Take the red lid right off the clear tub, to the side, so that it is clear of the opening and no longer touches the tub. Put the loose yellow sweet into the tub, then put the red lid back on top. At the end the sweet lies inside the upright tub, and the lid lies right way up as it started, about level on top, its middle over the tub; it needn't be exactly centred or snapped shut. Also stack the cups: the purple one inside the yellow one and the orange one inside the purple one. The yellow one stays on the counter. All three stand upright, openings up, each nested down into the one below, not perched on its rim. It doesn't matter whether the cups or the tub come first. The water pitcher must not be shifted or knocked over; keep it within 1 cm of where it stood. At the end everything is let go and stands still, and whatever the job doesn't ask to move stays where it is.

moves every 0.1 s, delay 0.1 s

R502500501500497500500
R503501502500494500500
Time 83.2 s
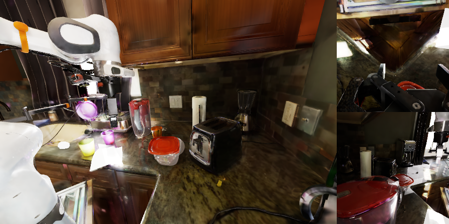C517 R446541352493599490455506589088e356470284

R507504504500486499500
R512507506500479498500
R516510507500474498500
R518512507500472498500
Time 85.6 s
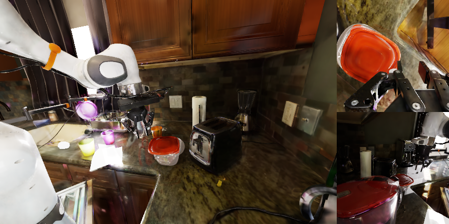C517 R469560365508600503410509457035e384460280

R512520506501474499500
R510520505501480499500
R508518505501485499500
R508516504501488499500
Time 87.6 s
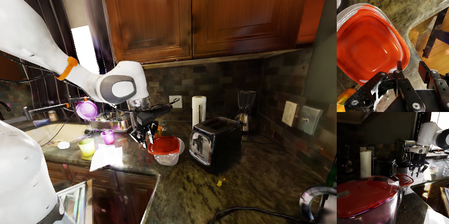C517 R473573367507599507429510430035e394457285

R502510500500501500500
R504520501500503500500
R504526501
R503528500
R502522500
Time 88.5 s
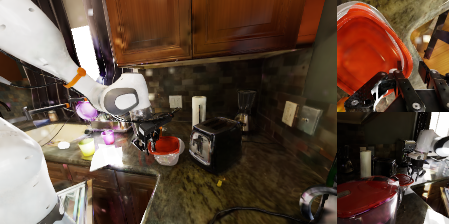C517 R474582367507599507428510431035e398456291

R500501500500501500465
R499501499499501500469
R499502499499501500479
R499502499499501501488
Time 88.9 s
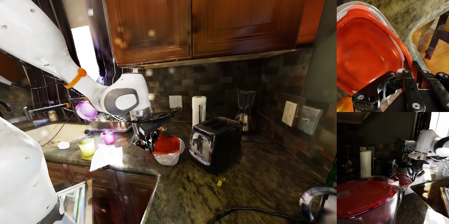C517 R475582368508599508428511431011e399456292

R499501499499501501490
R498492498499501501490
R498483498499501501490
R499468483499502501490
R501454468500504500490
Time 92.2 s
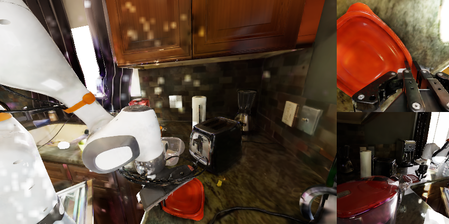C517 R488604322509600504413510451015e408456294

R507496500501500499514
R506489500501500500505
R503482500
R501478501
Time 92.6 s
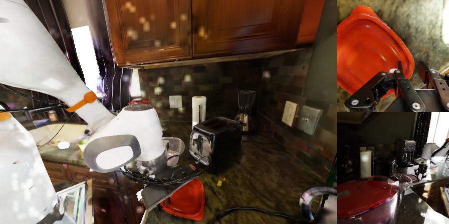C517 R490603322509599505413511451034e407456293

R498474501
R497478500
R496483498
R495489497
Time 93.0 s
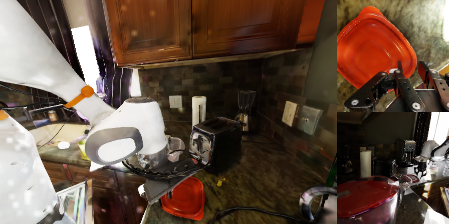C517 R491598323509599506413511451034e404456290

R495492496
R495494496
R495495495
R496495496
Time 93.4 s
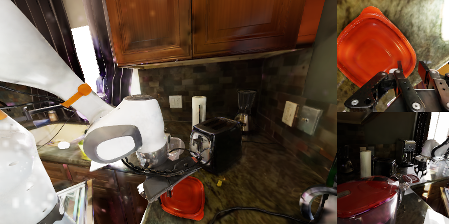C517 R491597322509599506414511451034e402456289

R497496498
R497498500
R497500502
R497502502
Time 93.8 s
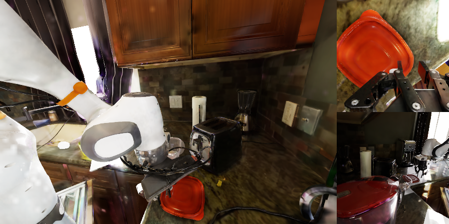C517 R490595321509599505413510451034e400457288

R498502501
R499502501
hold
hold
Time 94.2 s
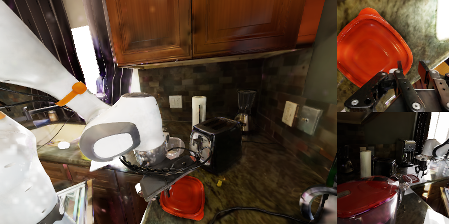C517 R489596322508599505413510451034e400457287

hold
R508497503500503500500
R515495505500506500500
R528491510501512501500
R540488515502516503500
R542490516501516504500
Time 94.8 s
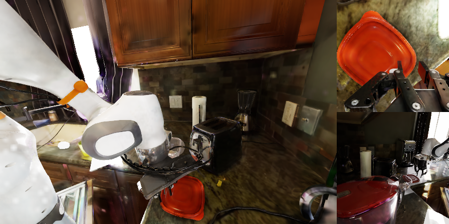C517 R492594323509599507410511458034e401457288

R547492516500518505500
R549494515500519505500
R547496513499518505500
R549496513499519504500
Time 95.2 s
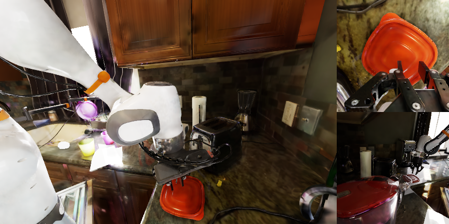C517 R503590328508599509404510475034e408456295

R551495514499520504500
R548496513500518504500
R550495513500518504505
R553495514500519504505
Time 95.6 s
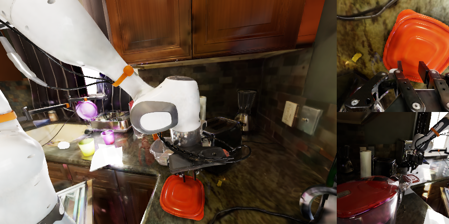C517 R515588333506599511400506495035e416456306

R550495513499517503500
R552500515499517503500
R552505517499518503500
R550509518500517502500
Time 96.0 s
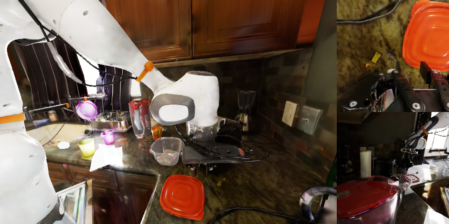C517 R526586336505599513401503514039e423458319

R545516515499515502500
R538520512499512502500
R532521509499509501500
R528518508500507501500
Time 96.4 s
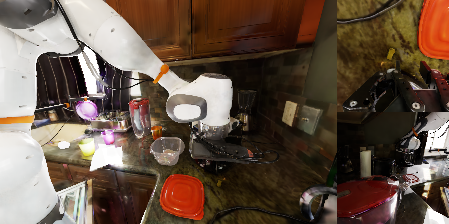C517 R536589340505599513404501528039e430463330

R525515508500506501500
R521510508501505500500
R517509507501503500500
R514510507
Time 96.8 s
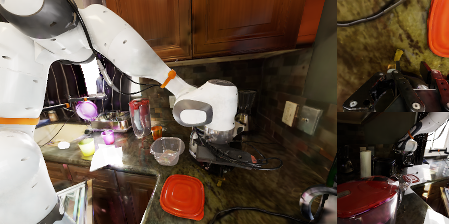C517 R540593340505599512406500534039e435467335

R512511506
R512512506
R512511506
R512508506
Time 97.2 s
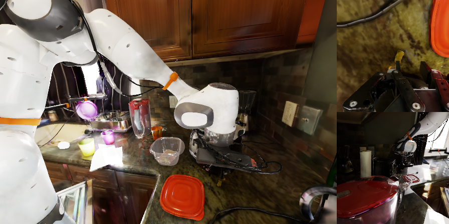C517 R540595341504599512407499536039e436469337

R512506505
R512504505
R512503505
R512502505
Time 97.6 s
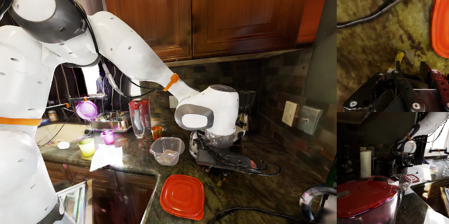C517 R540597341503599512407499536039e437469337

R512502505
R510503504
R507503502
R504502501
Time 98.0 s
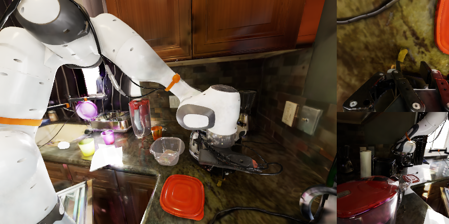C517 R543597342505599513407500536039e438470338

hold
hold
R499498500
R498498500
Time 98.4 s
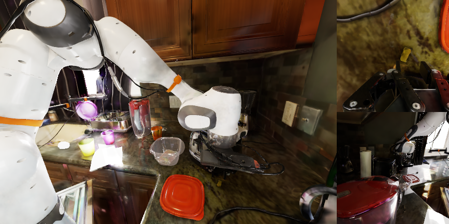C517 R544598342505599513406500535039e439471339

R498498500
R498498500
R497498501
R498498501
R498498501
R498498500
R498498500
R498498500
R498499500
hold
R498501499
R498501499
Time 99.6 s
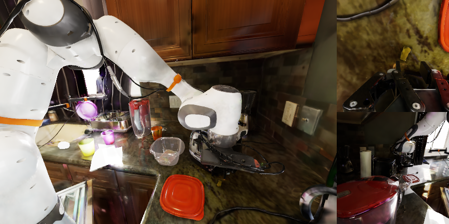C517 R544597342505599513406500535039e439471339

R498501499
R499503497
R500505496
R501505496
R502507496
R503509496
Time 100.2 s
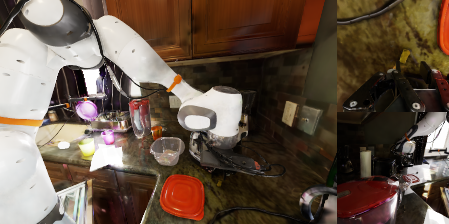C517 R543598341504599513406500535039e439471339

R504509497
R505510496
R506511496
R506511496
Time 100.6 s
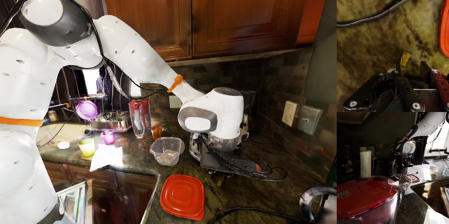C517 R543598340504599514406499535039e440471338

R506514497
R506515498
R507517499
R507518499
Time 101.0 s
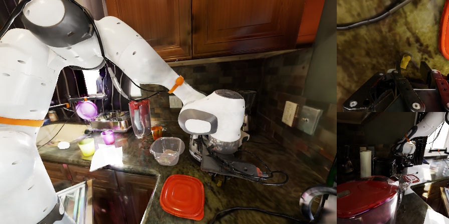C517 R542600340503599515406498535039e440472338

R508516499498501498500
R509514498497501498500
R511512498497501498500
R511511498497501497500
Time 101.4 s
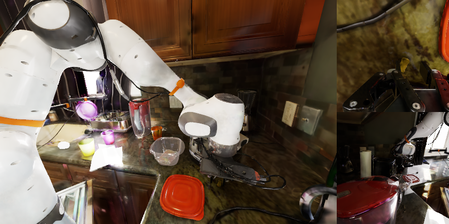C517 R542603340502599515406497535039e441473339

R512510498498501497500
R512510498498501497500
R512510498498500497500
R512511497497500497500
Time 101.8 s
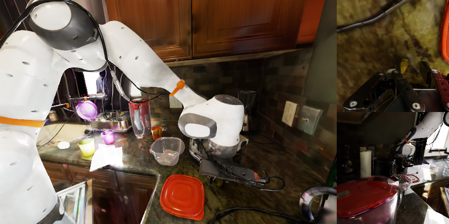C517 R541604340502599515407497535039e442473339

R512511498497500497500
R512511498497500497500
R512511498497500497500
R513511498498501497500
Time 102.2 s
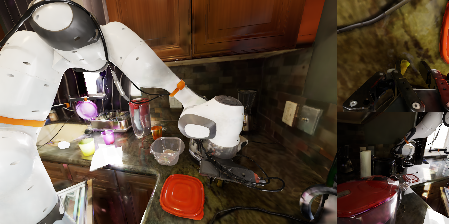C517 R541604340502599515406497535039e442474339

R513511498498501497500
R512512498498500497500
R512513497497500497500
R512514497497500497500
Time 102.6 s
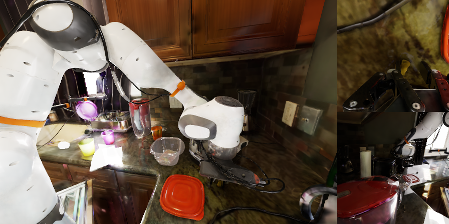C517 R542605340502599515406497535039e442474339

R511515497497500497500
R511516497497500497500
R511517497497500498500
R510518497496501498500
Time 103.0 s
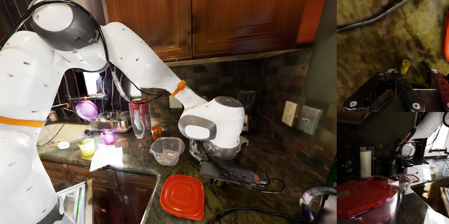C517 R542605340503599516406497535039e442474339

R500500500500500500500
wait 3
R500499500500500500461
R500498500500500500461
R500498500500500500465
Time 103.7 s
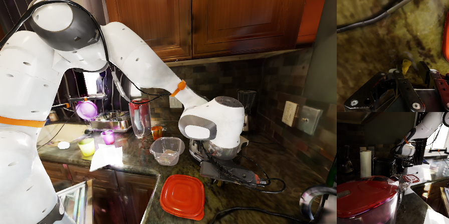C517 R542604340503599516406497535031e442474339

R499499500500500500474
R499499499500500500484
R499500499500500500486
R499500499500500500487
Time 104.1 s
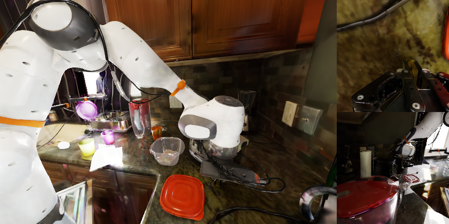C517 R542604340503599516406497535013e442473338

R500500499499500500487
R500491500
R500483500
R488467502499496500490
R476453505498493501490
R459446510497489501490
R446445517497486501490
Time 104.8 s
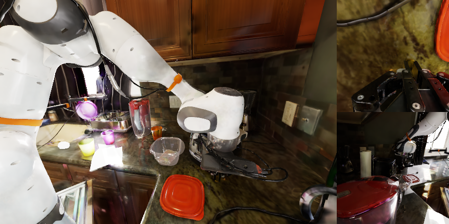C517 R540596340502599514404498529013e437469334

R443454523498485500490
R445464525499485500490
R449472525499486500490
R453477525499486500490
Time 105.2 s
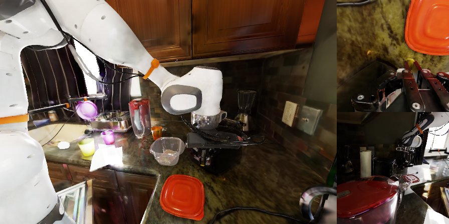C517 R527582346500599511401499512013e424459322

R456480527498486500490
R458481529498486500490
R470487523498491500490
R470487523498491500490
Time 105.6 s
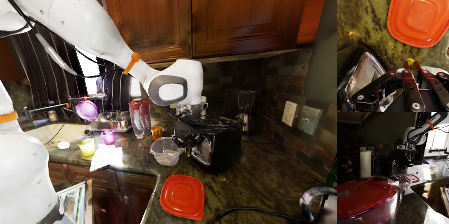C517 R515576353499600509400499495013e416456310

R469487523497490500490
R465485526497487499490
R473489522498491499490
R473492525498490499490
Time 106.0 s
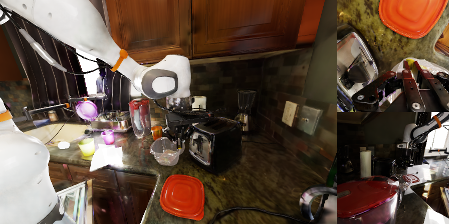C517 R506572360498600507402500483012e412455304

R472495527497488500490
R472497529496487500490
R476508534495486499490
R482517537495485499490
